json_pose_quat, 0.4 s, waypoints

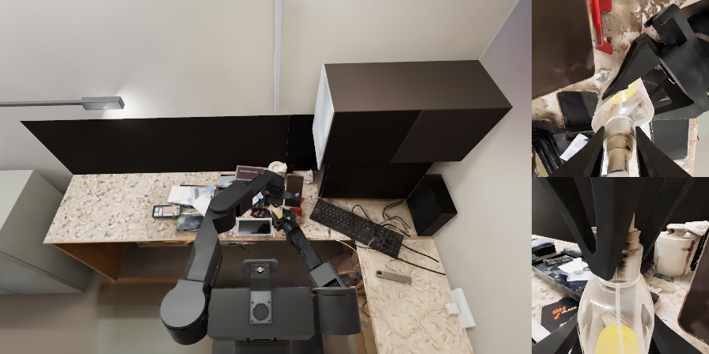R 529 -62 59, 86 50 0, 50 -86 0, 43. L 532 -62 116, 0 0 -100, -98 20 0, 27. Camera -135 -27 1310, 57 1 -82, -1 -100 -2
{"right": {"position": [0.529, -0.062, 0.059], "rotation": [0.184, -0.684, -0.185, -0.682], "gripper": 0.043}, "left": {"position": [0.532, -0.062, 0.116], "rotation": [0.000, -0.631, 0.776, -0.001], "gripper": 0.027}}

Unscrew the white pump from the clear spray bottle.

{"right": {"position": [0.527, -0.062, 0.058], "rotation": [0.184, -0.684, -0.185, -0.681], "gripper": 0.030}, "left": {"rotation": [0.002, -0.704, 0.710, 0.000], "gripper": 0.014}}
